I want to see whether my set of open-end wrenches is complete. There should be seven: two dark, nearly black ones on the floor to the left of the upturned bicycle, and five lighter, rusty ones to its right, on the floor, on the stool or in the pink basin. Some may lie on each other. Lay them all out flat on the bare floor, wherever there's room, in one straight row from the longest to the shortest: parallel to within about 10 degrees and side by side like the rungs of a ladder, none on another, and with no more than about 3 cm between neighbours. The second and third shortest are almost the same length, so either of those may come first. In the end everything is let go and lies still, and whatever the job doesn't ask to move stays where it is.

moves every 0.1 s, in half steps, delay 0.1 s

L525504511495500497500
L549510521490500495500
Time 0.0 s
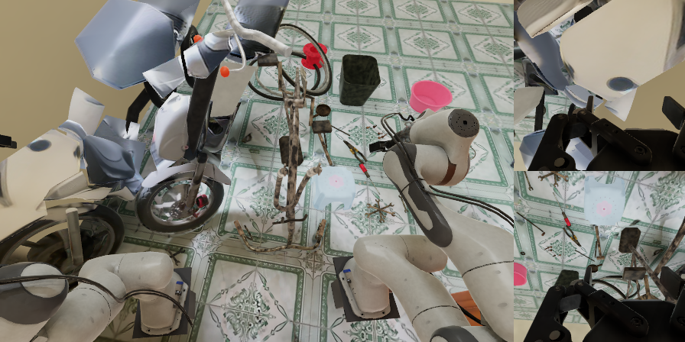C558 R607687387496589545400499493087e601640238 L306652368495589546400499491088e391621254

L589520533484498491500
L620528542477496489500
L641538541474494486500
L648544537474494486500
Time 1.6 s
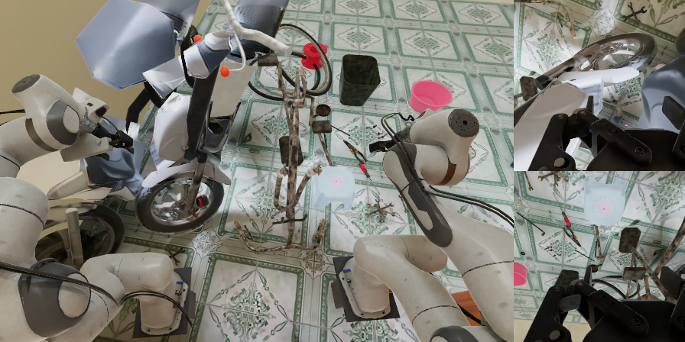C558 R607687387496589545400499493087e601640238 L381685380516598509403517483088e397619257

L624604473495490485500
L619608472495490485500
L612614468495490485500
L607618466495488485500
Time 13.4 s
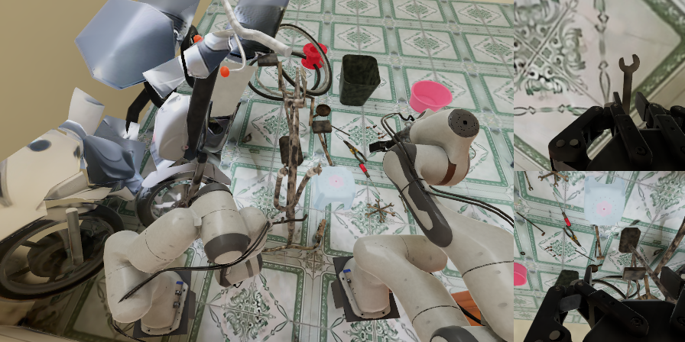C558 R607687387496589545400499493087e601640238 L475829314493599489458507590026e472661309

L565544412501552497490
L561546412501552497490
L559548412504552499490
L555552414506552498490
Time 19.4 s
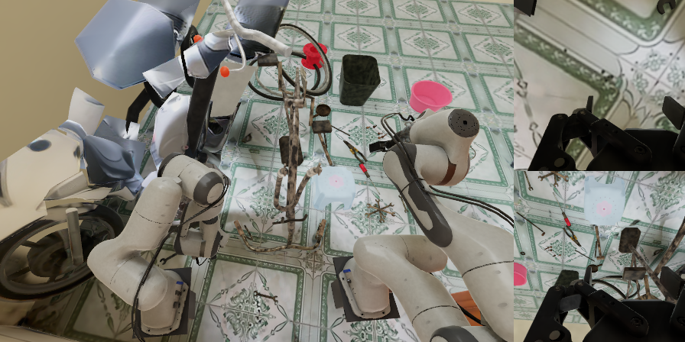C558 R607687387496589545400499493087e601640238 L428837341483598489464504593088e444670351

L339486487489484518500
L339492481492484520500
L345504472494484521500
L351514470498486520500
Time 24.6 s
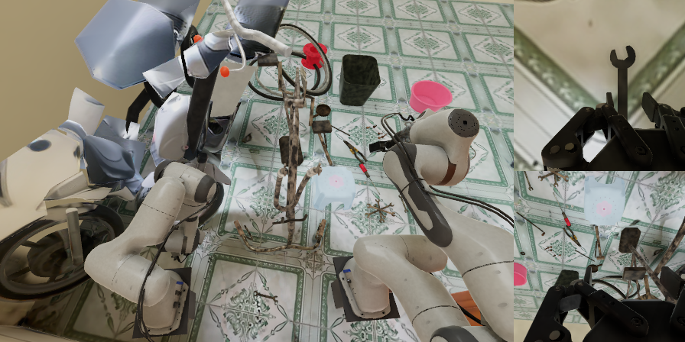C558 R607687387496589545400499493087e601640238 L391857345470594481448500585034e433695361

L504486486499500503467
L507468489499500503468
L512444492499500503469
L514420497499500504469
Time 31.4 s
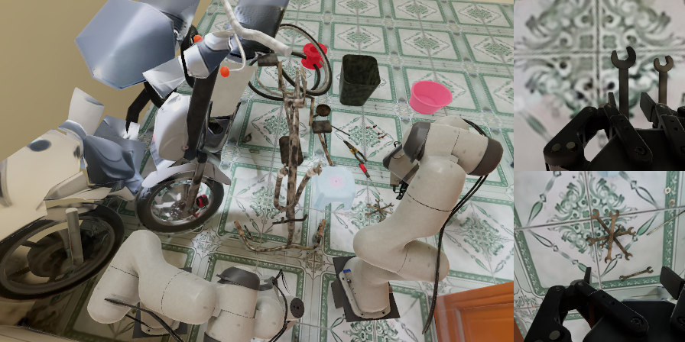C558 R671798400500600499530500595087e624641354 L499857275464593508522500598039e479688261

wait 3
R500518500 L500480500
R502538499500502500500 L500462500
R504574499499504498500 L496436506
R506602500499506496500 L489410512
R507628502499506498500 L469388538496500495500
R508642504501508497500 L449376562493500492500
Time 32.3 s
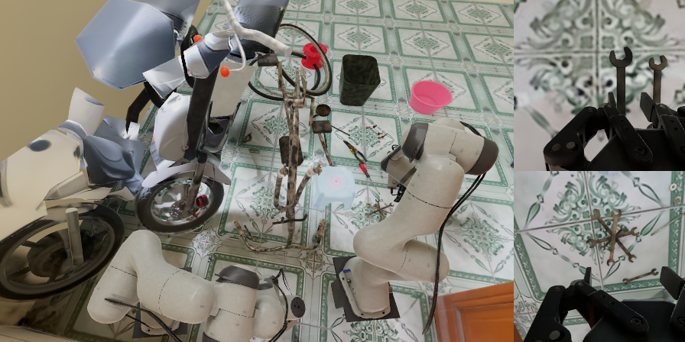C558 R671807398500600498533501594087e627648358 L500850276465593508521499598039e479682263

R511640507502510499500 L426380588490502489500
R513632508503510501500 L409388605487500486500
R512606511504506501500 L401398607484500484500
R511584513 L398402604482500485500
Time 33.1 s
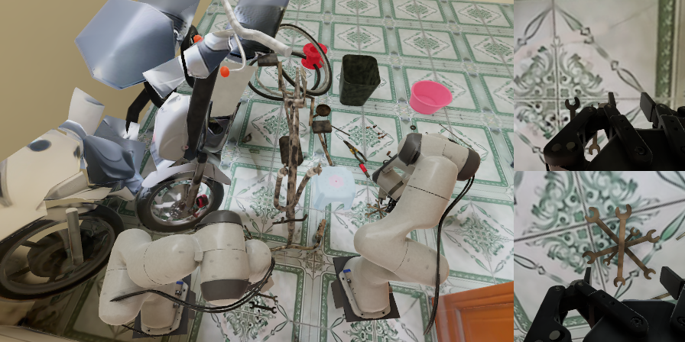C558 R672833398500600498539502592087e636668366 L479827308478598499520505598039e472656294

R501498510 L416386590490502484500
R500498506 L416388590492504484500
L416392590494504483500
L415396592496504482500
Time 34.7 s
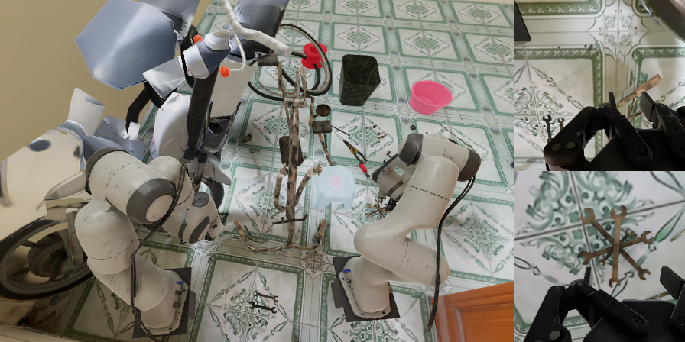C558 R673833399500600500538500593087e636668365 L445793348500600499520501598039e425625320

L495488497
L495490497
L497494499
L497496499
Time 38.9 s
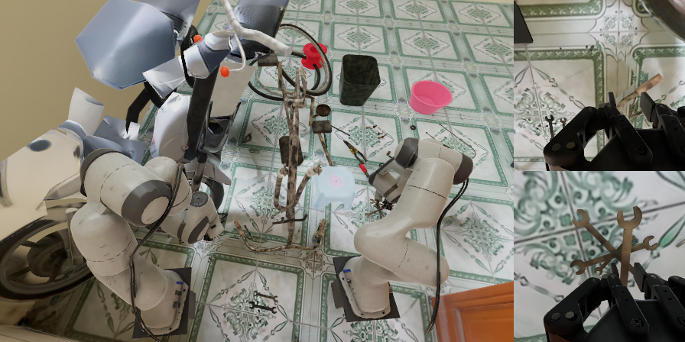C558 R672841401501600501538498592027e638677368 L444791347500600499521501598039e424624318

R495486491
R496486493
R499486496
R499486498
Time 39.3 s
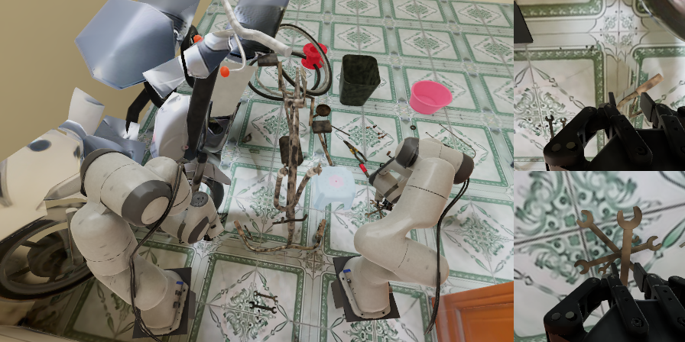C558 R672840400500600500539500592027e638675367 L444791347500600499521501598039e424624318

R497490499
R497496499
hold
R499504498
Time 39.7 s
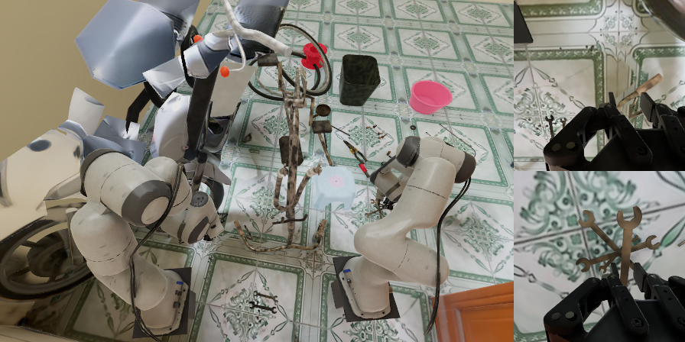C558 R672839399499600500538501592027e637674367 L444791347500600499521501598039e424624318

R500506500
R503504501
R503504501
R503504503
R503504503
R503504503
R503504503
R494478500499496498490
R482454498497492497490
R460414488493484498490
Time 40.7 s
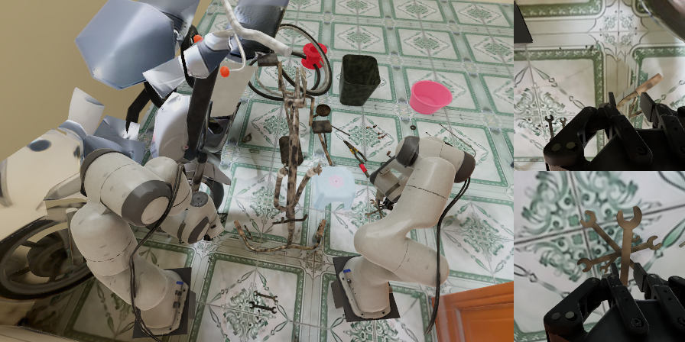C558 R671838399500600499537501593027e635671367 L444791347500600499521501598039e424624318

R437378481487476498490
R416350471484470501490
R406336464482466502490
R398332454482464504490
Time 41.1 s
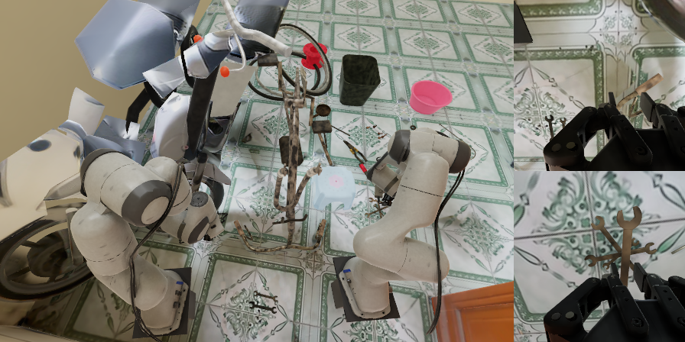C558 R663823399502600493524506597027e623659366 L444791347500600499521501598039e424624318

R399336445480462505490
R399340439481464506490
R400344437483464506490
R400348437485464507490
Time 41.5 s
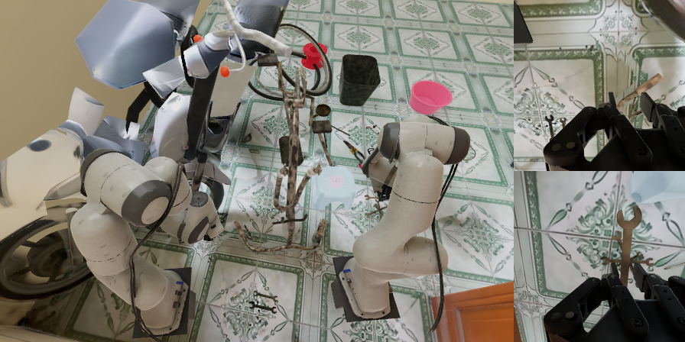C558 R650802394502599484504516599027e608641357 L444791347500600499521501598039e424624318

R400350437486464509490
R400352435487464511490
R400352437489464510490
R402354434491462511490
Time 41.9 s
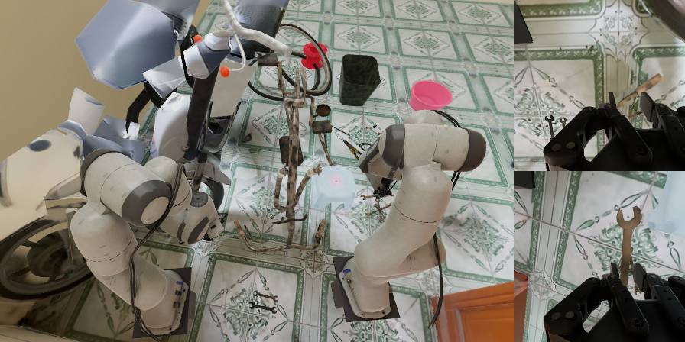C558 R637784388502597477485523596027e602627342 L444791347500600499521501598039e424624318

R401356432494462513490
R402360430499460515490
R404362427501460515490
R407366424503458516490
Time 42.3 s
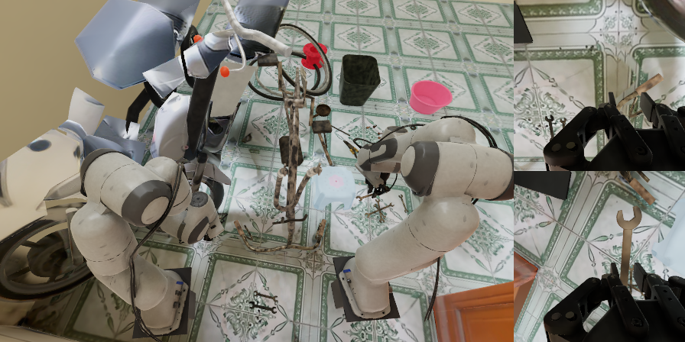C558 R621763379500596471462526588027e605616315 L444791347500600499521501598039e424624318

R405370420505454515490
R407376418507452515490
R410380414509450514490
R412388409510450511490
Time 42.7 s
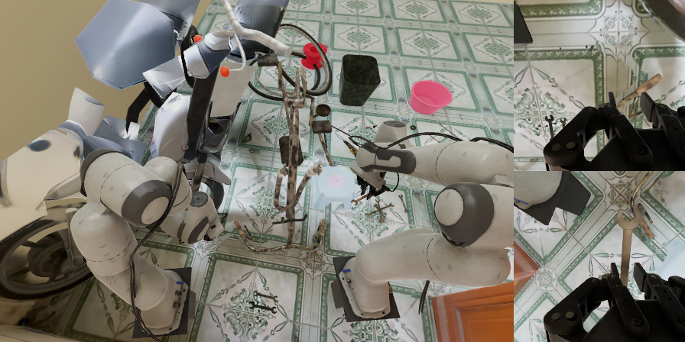C558 R605745368497595470440522577027e611616288 L444791347500600499521501598039e424624318

R414394407512448511490
R412404401514448510490
R410410397516448509490
R409420394518448509490
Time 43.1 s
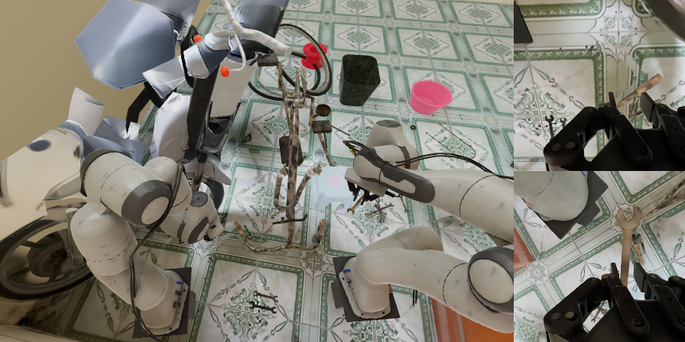C558 R590731354498596471421516559027e620624265 L444791347500600499521501598039e424624318

R410428391517448507490
R410442389516448505490
R412452388518448504490
R410468391516446503490
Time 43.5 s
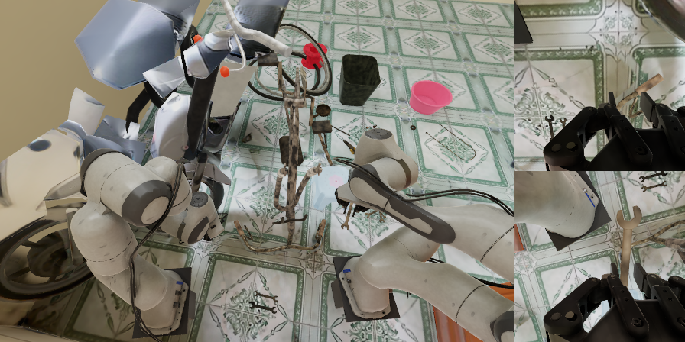C558 R577722339500597475408510538027e631636252 L444791347500600499521501598039e424624318

R413478392515446501490
R412498395513446500490
R411510399510448499490
R409532406508448497490
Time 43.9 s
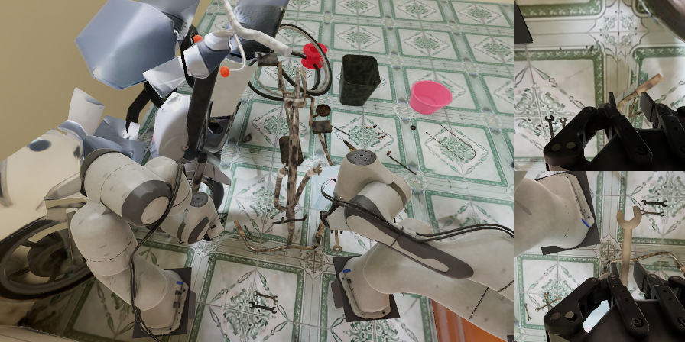C558 R559718318503598480400505506027e645646252 L444791347500600499521501598039e424624318

R403550414507448496490
R400574424503450497490
R400592428500450494490
R402610436496452493490
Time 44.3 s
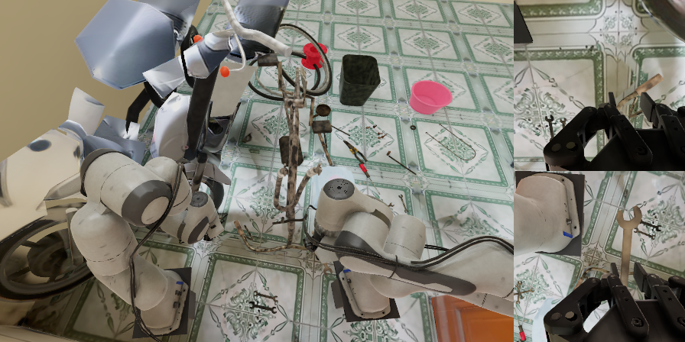C558 R545726304505599484402502479027e647640263 L444791347500600499521501598039e424624318

R404620440493452492490
R405632444491454492490
R407638443491454492490
R407642443492456494490
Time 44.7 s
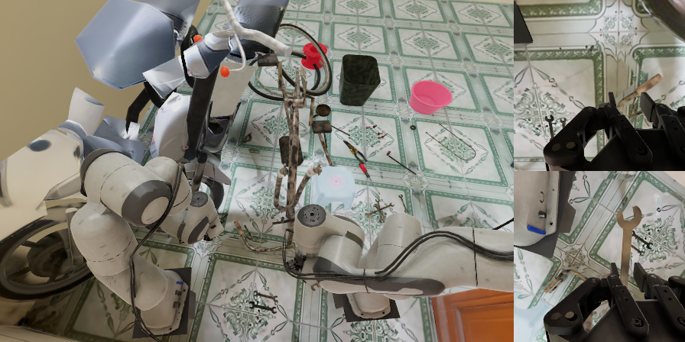C558 R534742295508598484410500457027e631625276 L444791347500600499521501598039e424624318

R405644439490458495490
R404650435489460498490
R407654432487460498490
R409660430487462500490
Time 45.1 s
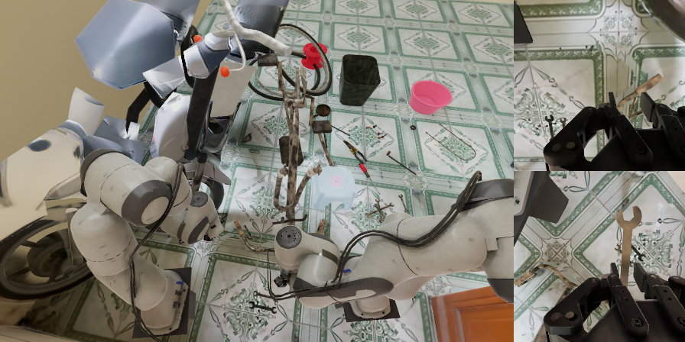C558 R523761288510598484421498439027e600616288 L444791347500600499521501598039e424624318

R413664430490462501490
R416666427491462505490
R419668424492462507490
R422670421494466508490
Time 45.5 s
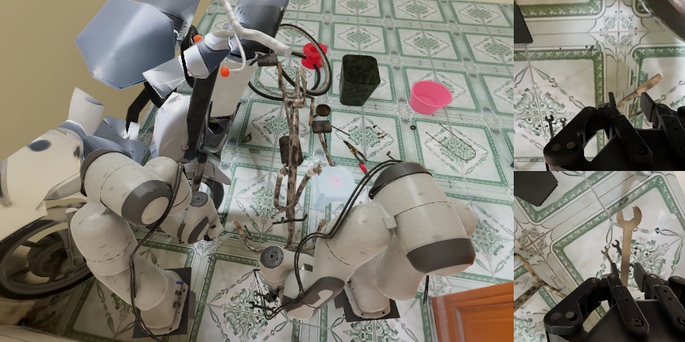C558 R514781280511598484436495423027e567621298 L444791347500600499521501598039e424624318

R427670421499468509490
R431670422501468510490
R433668421506468511490
R436668423508468512490
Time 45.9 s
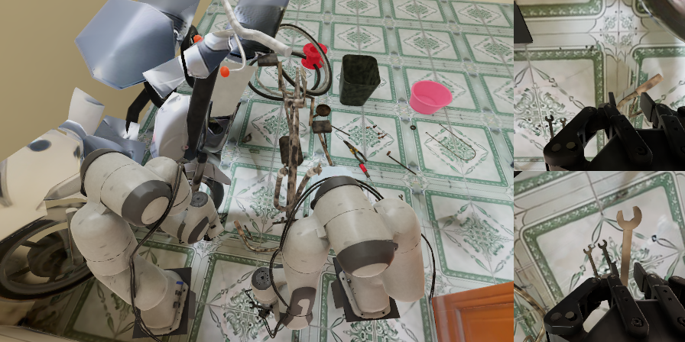C558 R507803270510599487451493413027e543637296 L444791347500600499521501598039e424624318

R438668422509468514490
R440670423511470515490
R443672426512470517490
R450672433511474515490
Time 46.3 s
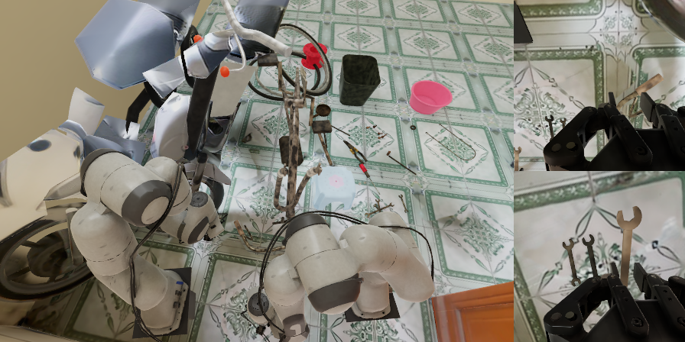C558 R501822261507599493465496406027e531654283 L444791347500600499521501598039e424624318

R454672438511476515490
R461654454508484512490
R466636467506490511490
R472608480501496508490
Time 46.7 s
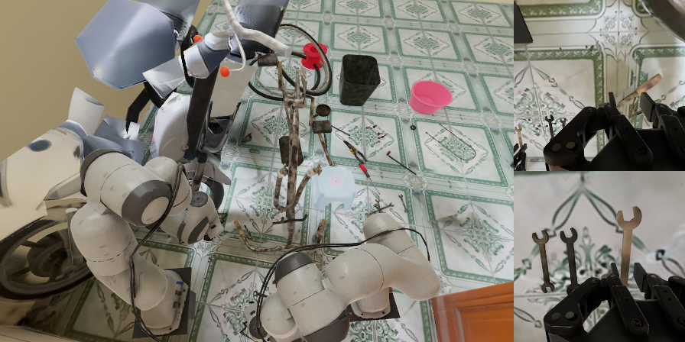C558 R498845252503600501478501402027e526675266 L444791347500600499521501598039e424624318

R475586489498500507490
R477564493497502505490
R478548493497502505490
R482532489497502505490
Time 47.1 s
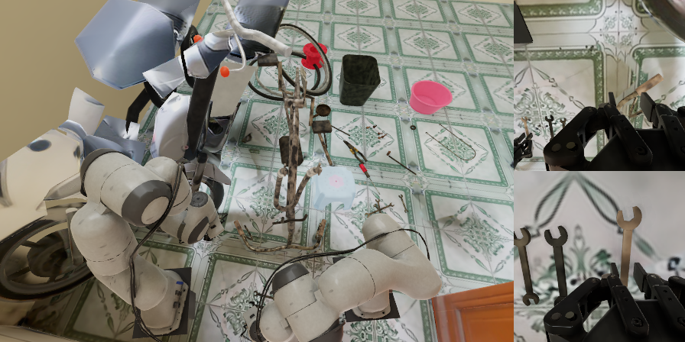C558 R497855252502600502479502402027e525686263 L444791347500600499521501598039e424624318

R485520488
R490514489497502503514
R492510490497502503507
R492510490497502503507
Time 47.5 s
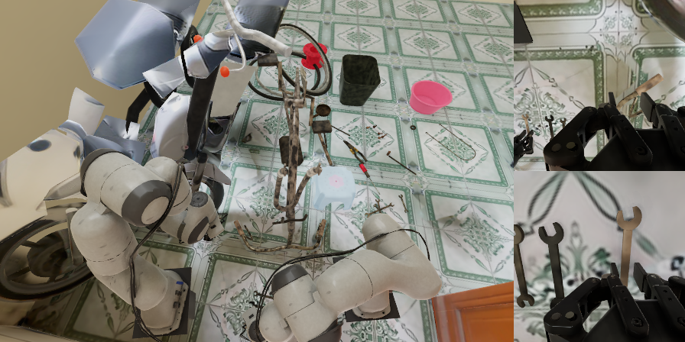C558 R496856252502600502479502402032e525688263 L444791347500600499521501598039e424624318

R493510492
R495510491
R498510494
R499508496
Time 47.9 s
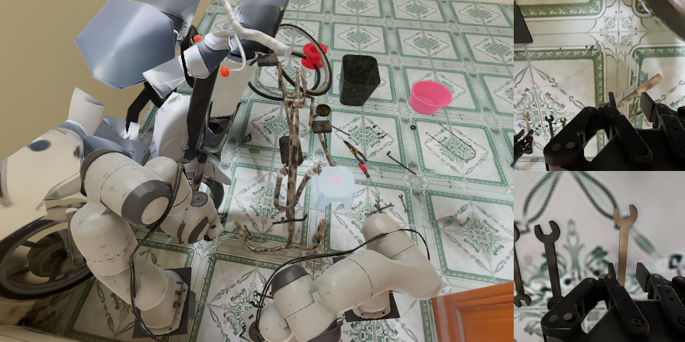C558 R495857251501600501479501402033e525689263 L444791347500600499521501598039e424624318

R499504498
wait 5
R500480500
R500460500
R504428507
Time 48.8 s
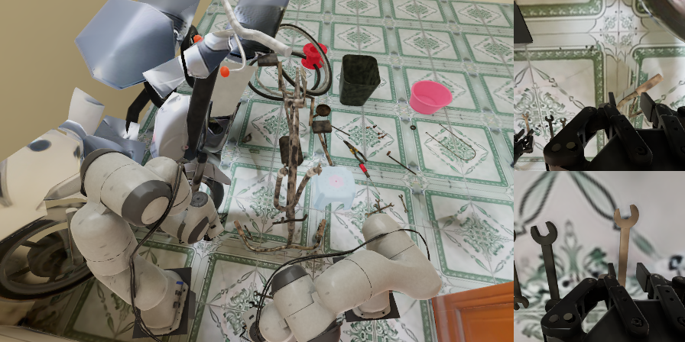C558 R495857251500600500479500402033e525688264 L444791347500600499521501598039e424624318

R511396513499502496500
R524358532494504489500
R538330549490506484500
R553314564489508479500
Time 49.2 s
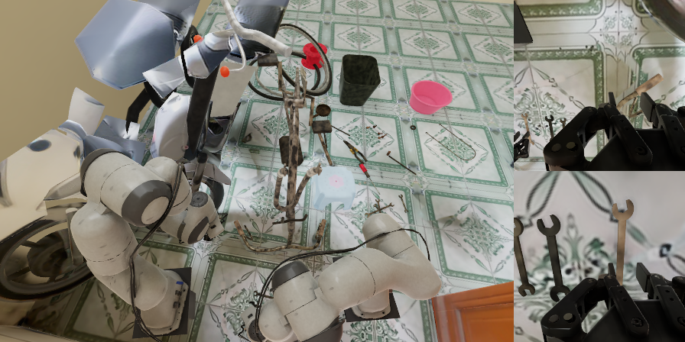C558 R493847252499600498476498403033e525679269 L444791347500600499521501598039e424624318

R566306577487508475500
R576306582489506474500
R585308581489506474500
R592312579490504476500
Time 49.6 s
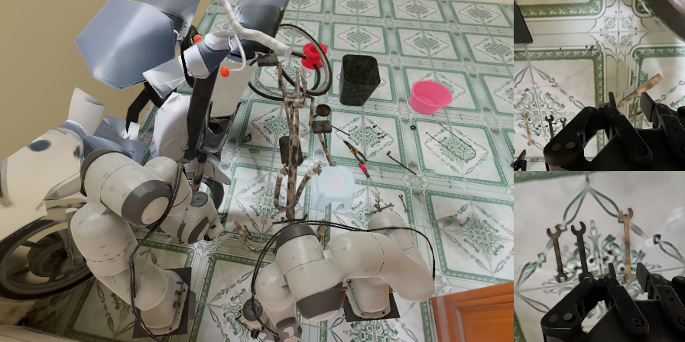C558 R497824262508599491467494406033e528658287 L444791347500600499521501598039e424624318

R596316577492504475500
R600320576494506477500
R600322576495508479500
R603326573498508482500
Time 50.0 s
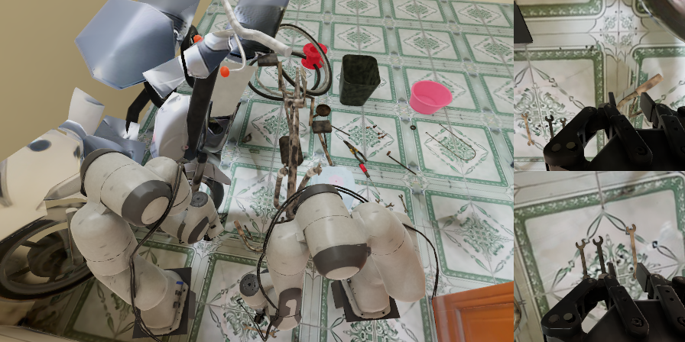C558 R504802272518597485461493408033e542638301 L444791347500600499521501598039e424624318

R607328572501508483500
R613330572505508484500
R614332569508510485500
R618336568511510488500
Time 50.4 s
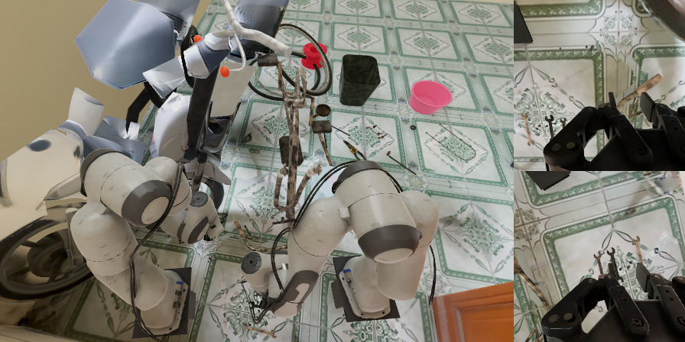C558 R513780281525595483453496412033e564622302 L444791347500600499521501598039e424624318

R620340567511512490500
R624346566513514494500
R624350568513516496500
R629358568513518500500
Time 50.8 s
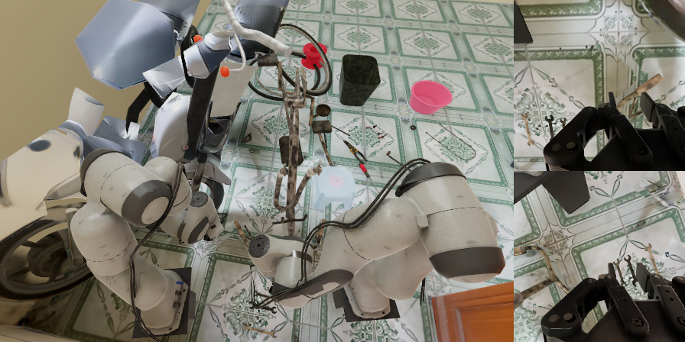C558 R525758291529595487446505416033e593615291 L444791347500600499521501598039e424624318

R631364568511520501500
R633374567511522502500
R635384568510524505500
R638396576511524507500
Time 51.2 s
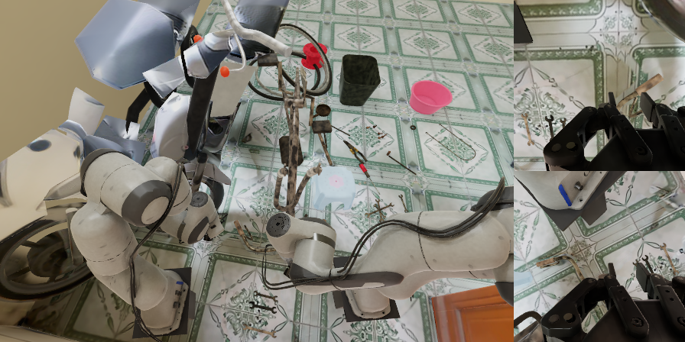C558 R539738302529595489437511423033e621620278 L444791347500600499521500598039e424624318

R640408577509526508500
R643422580507528508500
R643436578505528509500
R641454581503528508500
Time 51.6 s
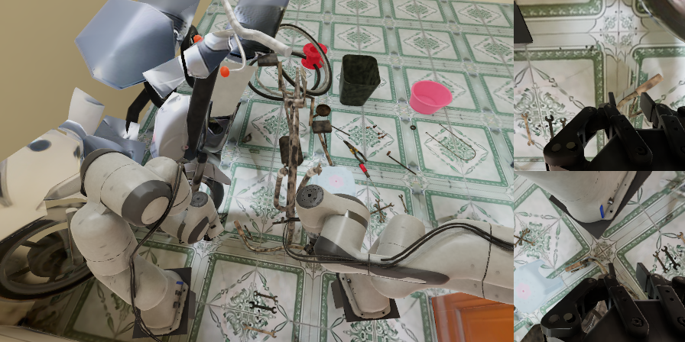C558 R557723316526596492425515436033e640634264 L444791347500600499521500598039e424624318

R640468582500526506500
R638490582497526505500
R633506582493526504500
R629530581492524503500
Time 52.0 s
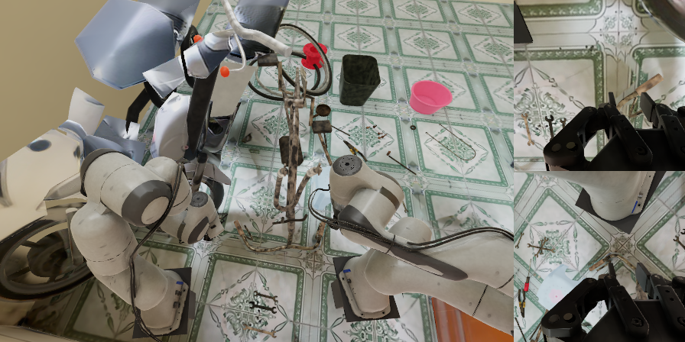C558 R576717333522597492414515451033e641643252 L444791347500600499521500598039e424624318

R622546581490524501500
R610570581491520499500
R599586580489520498500
R591606577487516494500
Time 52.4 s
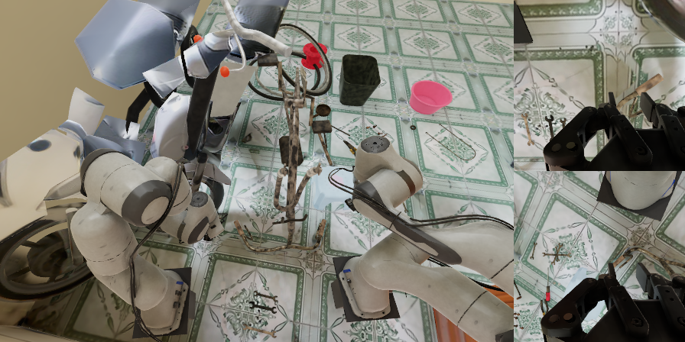C558 R592721346520598491408515464033e633641248 L444791347500600499521500598039e424624318

R586616574485516492500
R583628571484514491500
R580634568484512491500
R579636566484512491500
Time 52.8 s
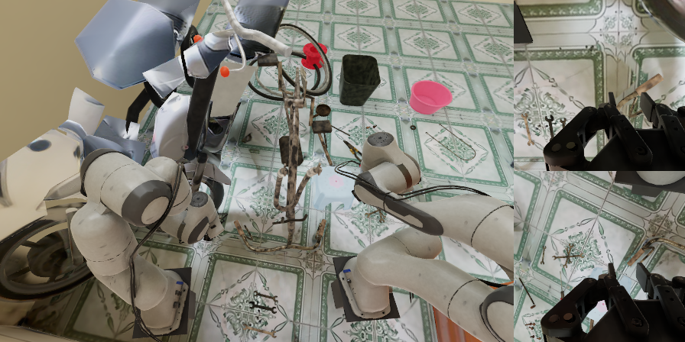C558 R606738361522597489405518474033e620626263 L444791347500600499521500598039e424624318

R580638568487514492500
R580640568489514491500
R582644567489514491500
R584648562490514491500
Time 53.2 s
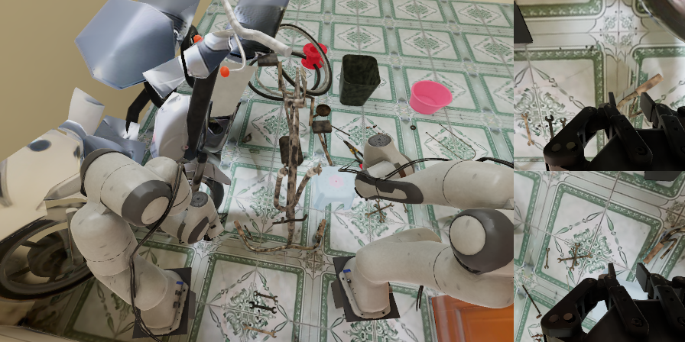C558 R617756372522597487404520482033e610616292 L444791347500600499521500598039e424624318

R586650562493512492500
R589652558494512494540
R591652556496512495540
R589652552498512501540
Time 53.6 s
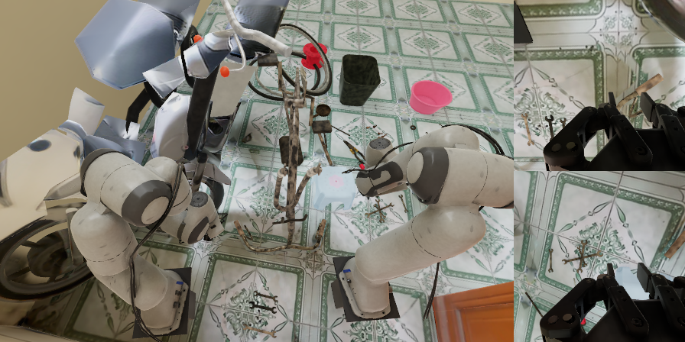C558 R627772381523596486403522488041e604617320 L444791347500600499521500598039e424624318

R591652550501508504540
R592650547503508508532
R593650544504506511523
R593648543507506515513
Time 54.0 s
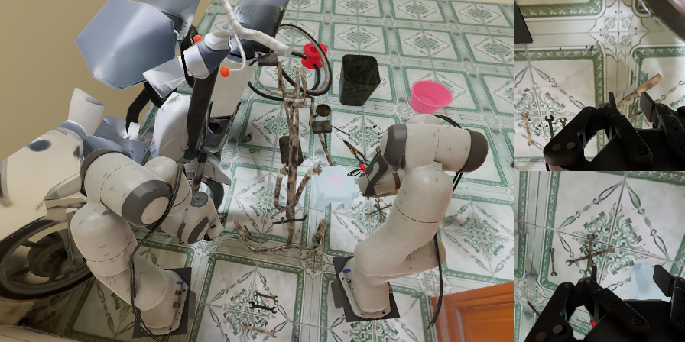C558 R643795390521597488402521496083e606633349 L444791347500600499521500598039e424624318

R594644542508506516500
R594642540511506520500
R594640540513508521500
R589638539514506523500
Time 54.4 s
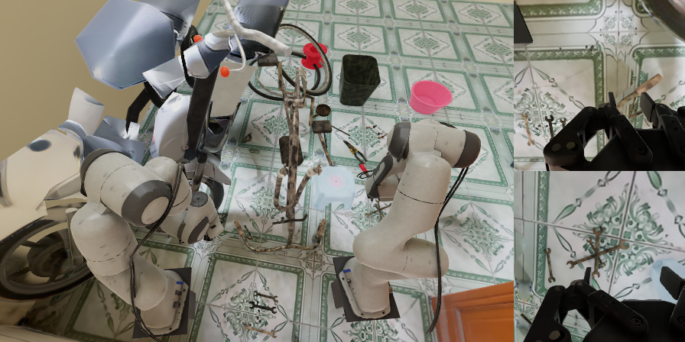C558 R657814395513599492401513502087e623650361 L444791347500600499521500598039e424624318

R584636537514506523500
R563618531513504519500
R544600530509502514500
R519564525507500508500
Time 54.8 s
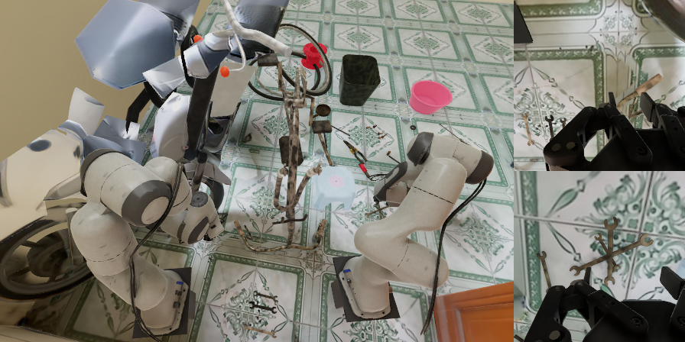C558 R669832397503600497400504507087e641665361 L444791347500600499521500598039e424624318

R504534524504496505500
R494510521503496503500
R494496515
R496492508
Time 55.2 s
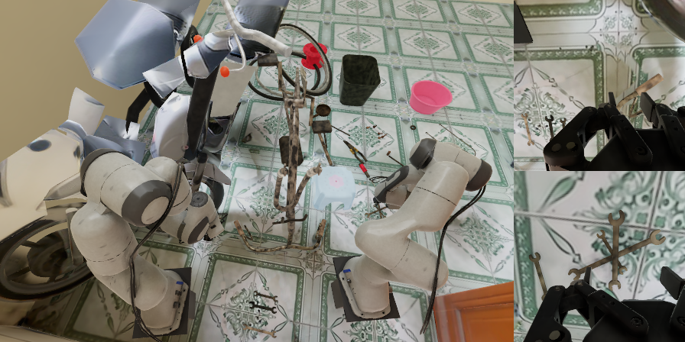C558 R669838399502600499400502507087e646672361 L444791347500600499521500598039e424624318

R499492503
R498492501
R498492501
R499492498
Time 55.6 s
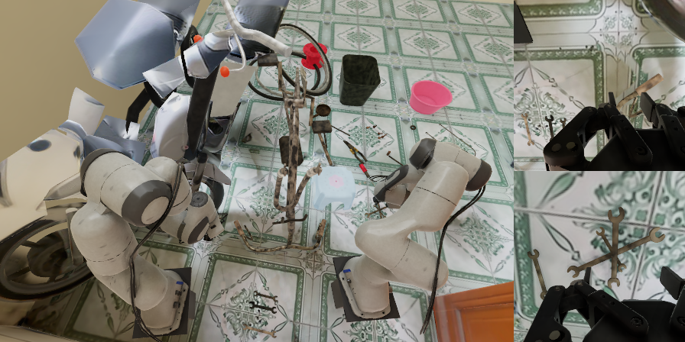C558 R669837400502600499400502506087e646672361 L444791347500600499521500598039e424624318

R499492498
R499492498
R499492498
R499494496
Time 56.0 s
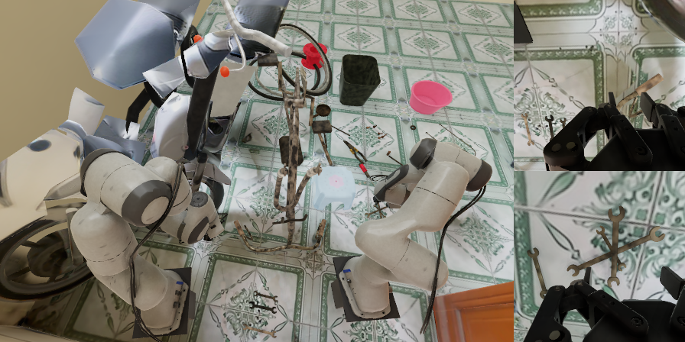C558 R670837400501600500400501505087e646672361 L444791347500600499521500598039e424624318

R496496495
R496498493
R496498493
R496498493
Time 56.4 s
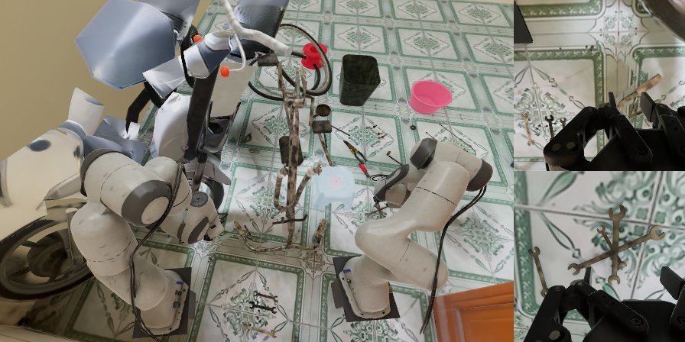C558 R670837400501600500400501506087e646672361 L444791347500600499521500598039e424624318

R496498495
hold
hold
hold
